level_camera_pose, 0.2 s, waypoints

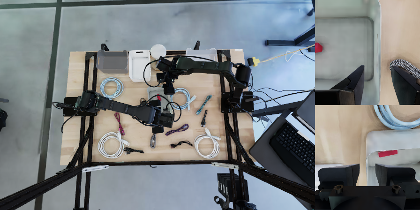R 35 836 277, -37 92 -13, 12 -9 -99, 29. L 10 834 82, 23 97 11, 12 9 -99, 30. Camera 924, 0 98 18, 100 0 0
R509709319463592487512491401029 L503709270523597511512509401030

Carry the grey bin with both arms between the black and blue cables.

R512700319463592487512491401030 L500700271523597511512509401030
